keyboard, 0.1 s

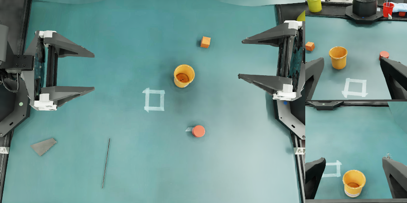R 195 427 185, -95 24 17, 15 -10 98, 66. L -125 425 156, 98 20 6, 7 -3 -100, 66. Camera 673, 1 98 22, 100 -1 0

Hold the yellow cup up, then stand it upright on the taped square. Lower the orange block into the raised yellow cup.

R> d1 f7 w8 e1 l2 L> d9 f8 w3 j1
